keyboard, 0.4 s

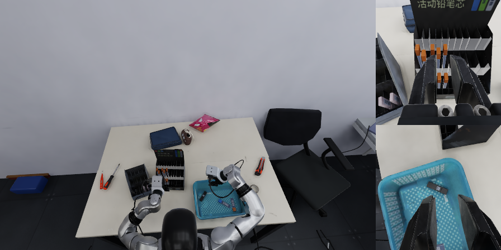R 89 900 391, -58 81 7, 17 3 99, 27. L -175 900 419, 3 35 94, 100 0 -4, 15. Camera 1077, -3 75 66, 100 3 0

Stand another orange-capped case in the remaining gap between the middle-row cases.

L> w1
